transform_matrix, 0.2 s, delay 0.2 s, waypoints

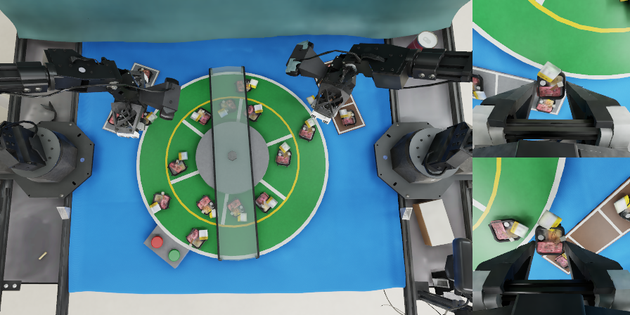R 132 -232 80, -1 -2 -100, 88 -48 0, 36. L 100 233 80, 0 0 -100, -100 8 0, 37. Camera -174 -7 795, 23 0 -97, 0 -100 0
right matrix: 0.480 0.877 -0.014 0.132 0.877 -0.480 -0.016 -0.232 -0.021 -0.005 -1.000 0.080; gripper: 0.036
left matrix: -0.080 -0.997 -0.003 0.100 -0.997 0.080 0.000 0.233 0.000 0.003 -1.000 0.080; gripper: 0.037

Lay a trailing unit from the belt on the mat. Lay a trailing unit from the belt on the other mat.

right matrix: 0.192 0.981 -0.015 0.172 0.981 -0.193 -0.016 -0.281 -0.019 -0.012 -1.000 0.068; gripper: 0.000
left matrix: -0.062 -0.998 -0.007 0.150 -0.998 0.062 0.009 0.277 -0.008 0.008 -1.000 0.069; gripper: 0.000
